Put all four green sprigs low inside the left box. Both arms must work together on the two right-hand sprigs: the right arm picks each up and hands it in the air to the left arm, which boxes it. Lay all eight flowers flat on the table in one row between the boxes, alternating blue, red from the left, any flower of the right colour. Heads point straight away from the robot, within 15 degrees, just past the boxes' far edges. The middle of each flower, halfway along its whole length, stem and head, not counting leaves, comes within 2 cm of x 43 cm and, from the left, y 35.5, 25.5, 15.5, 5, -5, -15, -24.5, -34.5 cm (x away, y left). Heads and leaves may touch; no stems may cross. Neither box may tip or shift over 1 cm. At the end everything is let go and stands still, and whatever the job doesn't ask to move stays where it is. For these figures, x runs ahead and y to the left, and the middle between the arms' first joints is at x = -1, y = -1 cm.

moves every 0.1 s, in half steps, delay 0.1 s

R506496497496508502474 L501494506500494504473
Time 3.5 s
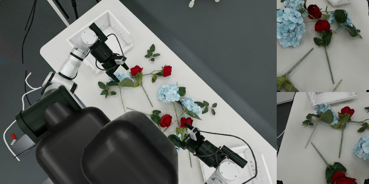C579 R551697241435548559574523563087e547672157 L479701313561554443453467418087e410672292

R515492496492516501473 L501490510499486508473
R525486491488524501484 L500484518501478512485e461478504
R530482487484530502500 L497480522500472516500e451468506
R534482486482534502500 L495478522500472518500
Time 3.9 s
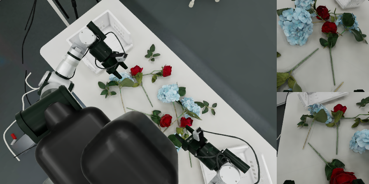C579 R555694239444552564583530548061e547670153 L480697317565559452469462413061e406670293

R534480488482534500500 L497478522500470518500
R534480488482534500500 L499476526500468518500
R532480486484534502500 L499476524500470516500e469470510
R532480486484534502500 L499476526502470516500e468466514
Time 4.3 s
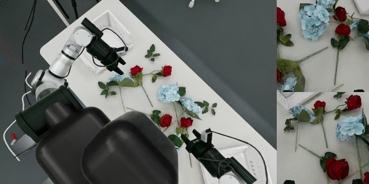C579 R560691237458560568590536524061e546668148 L480693321566566464492459409061e402666293

R534480486482532500500 L495480522500472520500
R534480488482532500500 L497478524500470518500
R534480488482534502500 L499476526502470516500
R532480486484534502500 L499474524502470516500
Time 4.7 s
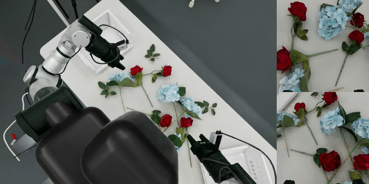C579 R567687234473568568592540496061e547665145 L480688326563574478518459411061e398661296

R532478486484532500500 L501474524500470518500
R532480486482532500500 L501474526500470518500
R532480486482532502500 L501474524502472518500
R532478486482532502500 L501474522502472518500
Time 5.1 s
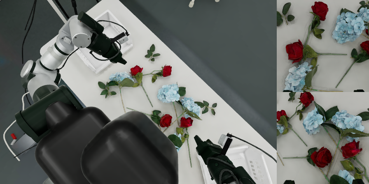C579 R574683231488577563586540468061e550661143 L480683331556582492544462419061e398657301

R532478486482532500500 L501474524502472516500
R532478488482530500500 L501474524500472516500
R532478488482530502500 L501474524500470518500e505444545
R532478488480532502500e544448501 L501474524502470518500e505434547
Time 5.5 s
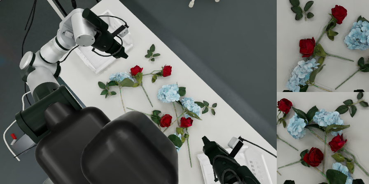C579 R581678228502585552572535441061e557654144 L480678336545589504568469434061e400649309

R532480486480532502500e544438499 L499476524502472518500
R532480486482530500500 L499476522500474518500
R532480486482532502500 L501476524500474516500e518432538
R521486490486522500500e530444502 L502484516501484510500e505438525
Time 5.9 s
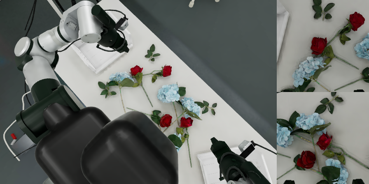C579 R586675225510591541557528423061e564645145 L479673340533594511582477448061e403639316

R513490493492510499500e519446492 L499492508501494506500
R507496495494506501500 L500498502500496502500
R506498497496508502500 L500496502500496502500
R506496499496508500500 Le496470504
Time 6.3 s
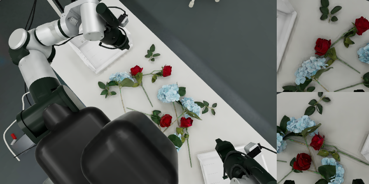C579 R589673224513593534550523416061e569637145 L480672342529595513586480453061e403632319

R504498496496506500500e509466495 L500498504500498502500e494468503
R506498497496504500500e507464493 L496500504
R505498495496504502500 L498500502500496502500
R504498498498506502500
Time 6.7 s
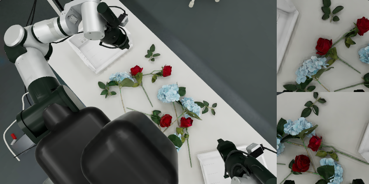C579 R590672223515594531546521413061e570632145 L479671342527595513587481455061e403628320

R504496498 L500498502
R504498496496504500500 Le500482502
R504498496496506502500e506472501 Le498480502
R504496496496506502500e506470499
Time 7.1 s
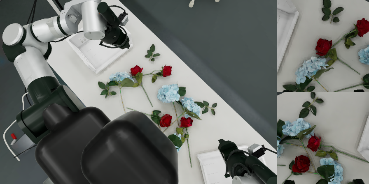C579 R591671223515595529543520412061e571630145 L480671343527595514587481455061e403627320

R506496497
R504498498498504500500
R504498500498506500500
R502498500
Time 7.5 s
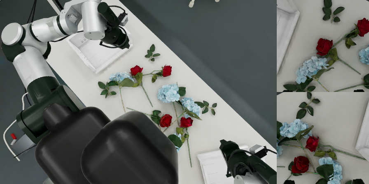C579 R592671223516595527539519410061e572627145 L479671343527595513587482455061e403626320

Re502486500
Re502486498
hold
hold
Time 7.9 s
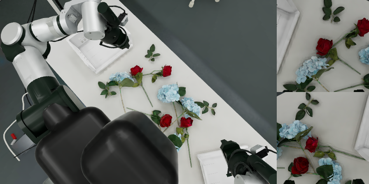C579 R592670222517595526539518410061e572625145 L479671343527595513587482455061e402626320

hold
hold
R498512500498504502524 L505504491498498498490
R494522501498508502524 L512510481495498493490
R494522503500510502514 L515514476493500491494
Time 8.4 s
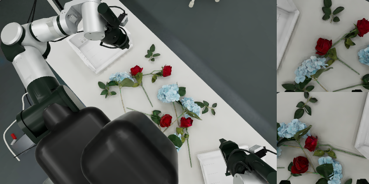C579 R592672222516596524536517408076e572625145 L480672342528595513588480456054e402626320

R492522503500508502500 L515514478495500491500
R494522503500508502500 L514514480495500491500
R492524503500508502500 L515514478495500491500
R491524505500508500500 L515514478495500491500
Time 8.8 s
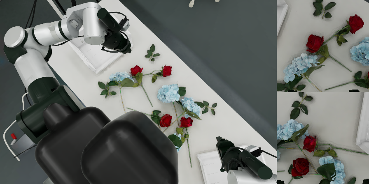C579 R590677222516596522529517406084e572627146 L483675337533594509586473457051e402630319

R491524505500508500500 L515512476495500491500
R491522505502508502500 L515512478495500491500
R492522503502508502500 L515514478495500491500
R492524503500510502500 L515514478493500491500
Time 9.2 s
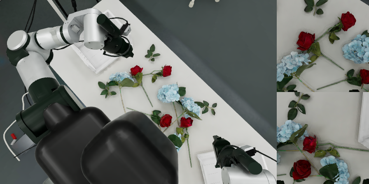C579 R589682223516596522522518404084e572630147 L486677332539592505585466459051e401634317

R494518501498506502500 L510510483495500495500
R494514501500506502500 L510510483496500496500
R492518499500508500500 L515512478495500491500
R488524497498508502500 L515514476493500491500
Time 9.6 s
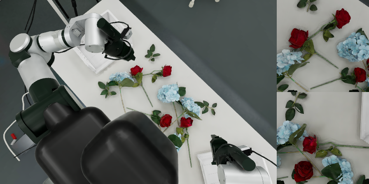C579 R588686223516597521516518403084e572632147 L488680329543590502583461460051e401637316

R486524496498508502500 L515514476495500491500
R489522495498510502500 L515512476495500491500
R489522495498510502500 L513514475493500491500
R489524495498508502500 L515514478495498491500
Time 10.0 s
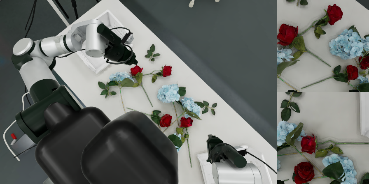C579 R585691223516597519509518402084e571635148 L491682324548587498581454462051e400642314

R490520497500506502500 L512512481497500494500
R489518495500508502500 L512510479495500493500
R487518492498508502500 L513512477495500493500
R485520492498508502500 L515514476495500491500
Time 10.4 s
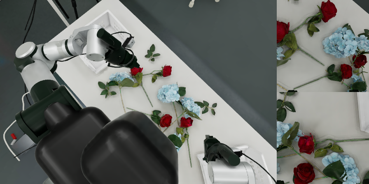C579 R583695222516597517502517402084e570638147 L494685320553585496579449465051e400646312

R485520490498510502500 L515514476493500491500e502532480
R483520490498510504500 L515514476493500491500
R485520490498508504500 L515514476495500491500
R485520490498508502500 L515514476495500491500
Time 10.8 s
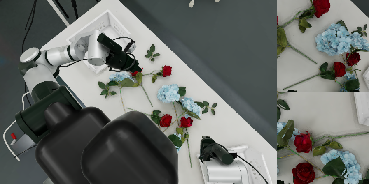C579 R580699221515598516495517401084e569641147 L497688315558581492576443468051e400651308

R487518490498508502500 L510510481495500493500
R485516490498508502500 L510510481495500493500
R485518490500508502500 L515512478495500491500
R483520488500508502500 L515514476495500491500
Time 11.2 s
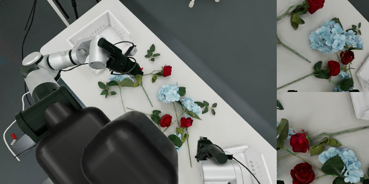C579 R577703219514598514488516402084e567643146 L499690311562578489573438470051e400655305

R483520490498510502500 L515512476495500491500
R483518492500508502500 L515512476495500491500
R483518490500508502500 L515512476495500491500
R483518490498510502500 L513512475495500491500
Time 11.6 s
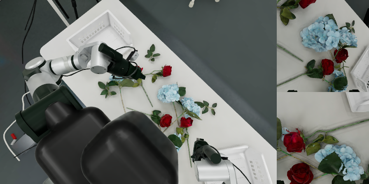C579 R574707216514598512481515403084e565646145 L502693306567573487569432474051e400659301

R485514494500506502500 L510510481495500493500
R485514490500506502500 L512510481495500493500
R485516490500510502500 L514512480495500491500
R481516492500510502500 L515514476495500491500
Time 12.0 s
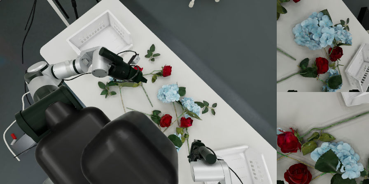C579 R571710215513599511475514404084e563648144 L505695303570569484565428476051e400662298

R481516490498508502500 L513514477495500493500
R481518488498508502500 L515514478495500491500
R483518488498510502500 L515514478495498491500e506526466
R481516488498510504500 L513514477493498491500e506524466
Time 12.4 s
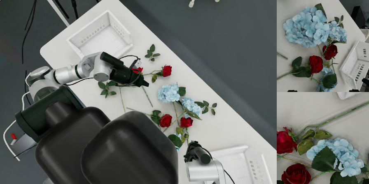C579 R567713213513599510468513406084e560650143 L508698298574564482561424479051e400665293

R485512488498506502500 L510510481495500493500
R485512488500506502500 L512510481495500493500
R484514486500508502500 L514512480495500491500
R481516488500510502500 L515514478495498493500
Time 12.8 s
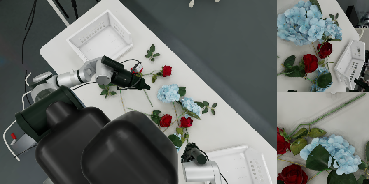C579 R564716211511599508463512408084e558652142 L510700294578560480557420482051e401669288

R479514489500510502500 L515514476493498493500
R479514489500510502500e493502493 L515512476493500491500
R481514488498508502500e493500493 L513514477493500491500
R483514488498508502500 L515512478495500491500
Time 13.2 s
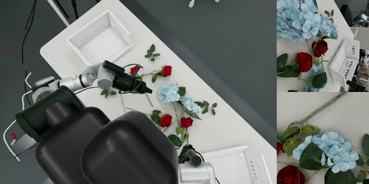C579 R560719209510599507455511411084e555653140 L513703290581554478552416486051e402671284

R485512490500508502500 L512510481495500493500
R483512488500508502500 L512510479495500493500
R482514486500508502500 L512512479495498493500
R478514485500510504500 L513512475493498491500
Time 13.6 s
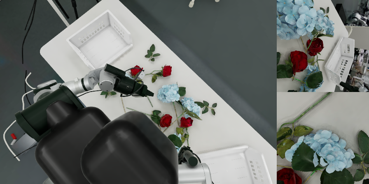C579 R557722206510599505450510414084e553654139 L515705286584549476548413489051e403673280

R477514487500510504500 L515512476493500491500
R479514488500510502500 L515514476495500491500
R479514488500510502500 L515512478495500491500e511514473
R479514488500510502500 L515512478493498493500
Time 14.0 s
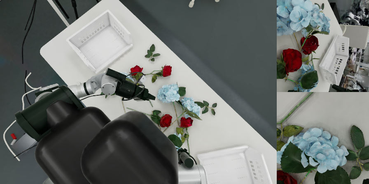C579 R553725203508600504443508418084e549655137 L518708281587543475543410493051e404675276

R479514488500510502500 L512510483495498493500
R478514485500510504500 L510506485497500494500
R478514485500510504500 L508506487
R480514486500510502500 L508504487496500496500
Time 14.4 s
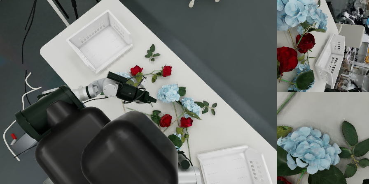C579 R549728200506600503437506423084e545656135 L520710278588539474539408496051e405677273

R479516488500510502500 L509504489
R477516487500510502500 L509506489496500496500
R479514488500510502500 L509504489
R482514486500510504500 L507502495
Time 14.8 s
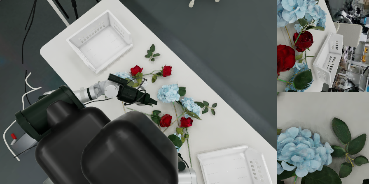C579 R545731197505600502431505428084e540657133 L521712275589536473537407498051e406677271

R483512488500510502500 L504498498
R483512488500508502500e469508492 L504496500
R483512490500508502500e471508493 L504496500
R489510491500508502500 L504496500
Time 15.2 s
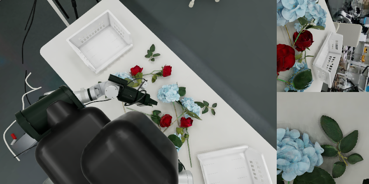C579 R541734195503600501427503432084e536658131 L521712275589536473537407498051e407678271

R489508493500506502500 L504496500
R489508493500506502500
R491508493500506500500
R493506493
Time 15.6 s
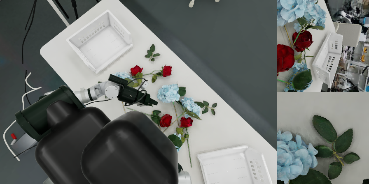C579 R538736193502600501423502436084e532658130 L522712275590535473536407498051e407678271

R491506495500504500500
R493506495
R495504495500504502500
R495504495
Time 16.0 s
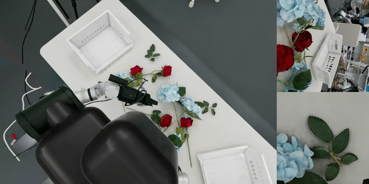C579 R537737192502600501422502438084e531658129 L522712275590535473536407498051e407678271

R494504497
R496504498500502500500
R496504498
R496504498500504500500
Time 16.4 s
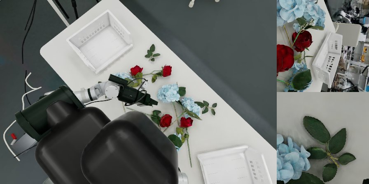C579 R536737191501600500421501439084e530658129 L522712275590535473536407498051e407678271

R496502498
R496502498
R496504498500502500500
R496504498
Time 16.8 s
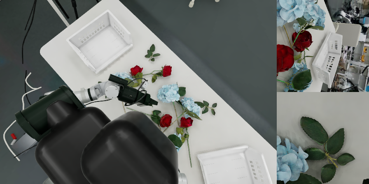C579 R535738191501600500419501441084e529658129 L522712275590535473536407498051e407678271

R496502498
R496502498500502500500
R496504498
R496504498500504500500
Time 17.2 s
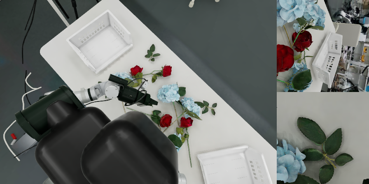C579 R534739190500600500419500442084e528658128 L522712275590535473536407498051e407678271

hold
hold
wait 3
R504510496500498500500
R507522493
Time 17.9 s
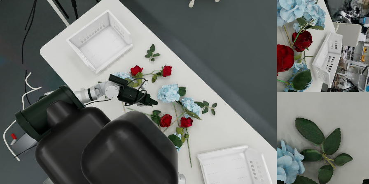C579 R534739190500600500418500443084e527658128 L522712275590535473536407498051e407678271

R507526491500496500500
R505518495
R507518495500496500500
R509524495
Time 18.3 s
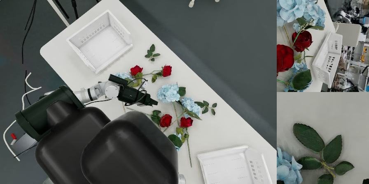C579 R535744188500600500419500441084e527658128 L522712275590535473536407498051e407678271

R509526493500496500500
R509526493
R509526493500496500500
R507520495
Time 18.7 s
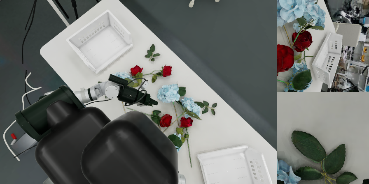C579 R537750186501600500421500439084e528658129 L522712275590535473536407498051e407678271

R504518498
R504518500500498500500
R502518500
R504516500502498500500e491510505
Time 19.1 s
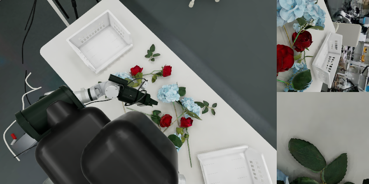C579 R537753185500600499421500438084e528659130 L522712275590535473536407498051e407678271

R504514500
R504512500
R502512500
R502512502
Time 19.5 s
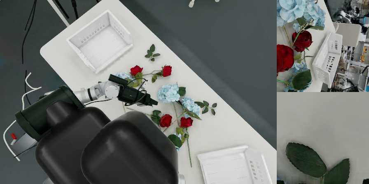C579 R538756184500600500422500438084e527660130 L522712275590535473536407498051e407678271

R502510504
R502508504
R502508504
R502508502
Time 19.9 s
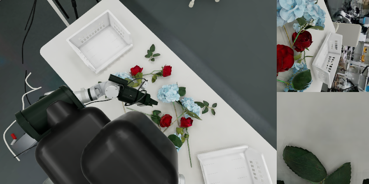C579 R538758184500600500422500438084e526661131 L522712275590535473536407498051e407678271

R502506502
R502504504
R502506504
R502506504
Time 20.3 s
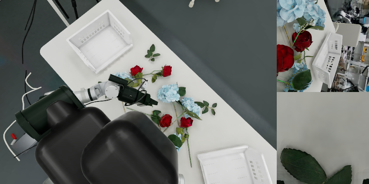C579 R538760184500600500422500438084e526662132 L522712275590535473536407498051e407678271

R502506504
R502506504
R502506504
R502506504
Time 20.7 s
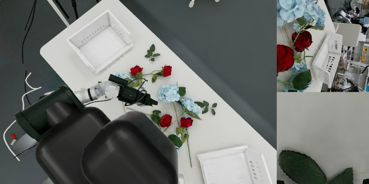C579 R538761184500600500422500438084e526662132 L522712275590535473536407498051e407678271

R504508504
R502508504
R502504504
R502502504
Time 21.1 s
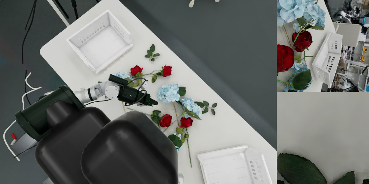C579 R538762184500600500422500438084e526663133 L522712275590535473536407498051e407678271

R502500504
R502500504
R502500504
R502500504
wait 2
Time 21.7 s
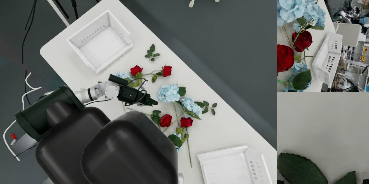C579 R538762185500600500422500438084e526663133 L522712275590535473536407498051e407678271

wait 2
R500502500
R500504500500498500500
R500504500
R500504500
R500504500
R500504500
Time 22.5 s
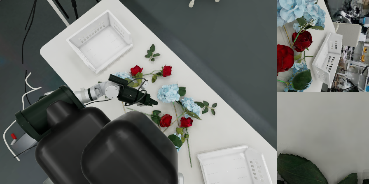C579 R538763185500600500422500437084e526664133 L522712275590535473536407498051e407678271

R502504500
R502504500
R500504500
R500504500
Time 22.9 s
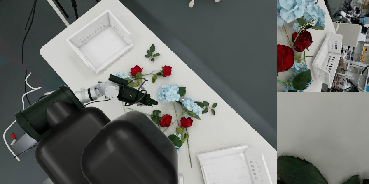C579 R538764185500600500422500437084e526664134 L522712275590535473536407498051e407678271

R500504500
R500504500
R500504500
R500504500
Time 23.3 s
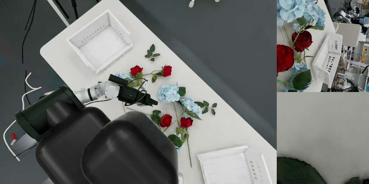C579 R538765185500600500422500437084e526664134 L522712275590535473536407498051e407678271

R500504500
R500500500
hold
R500498500
R500496498
hold
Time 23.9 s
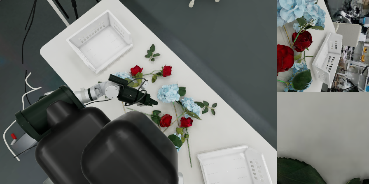C579 R538765185500600500423501437084e526665134 L522712275590535473536407498051e407678271

hold
R498500496
R498500496
R500500496500500500460
R500500498500500500460
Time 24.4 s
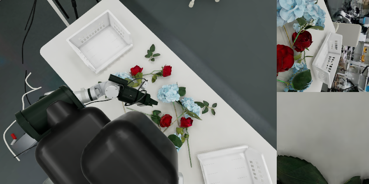C579 R538765185500600501423501437077e526664134 L522712275590535473536407498051e407678271

R500480500500500500460
R500462502500500500460
R500448498498500500460
R500440498500500500460
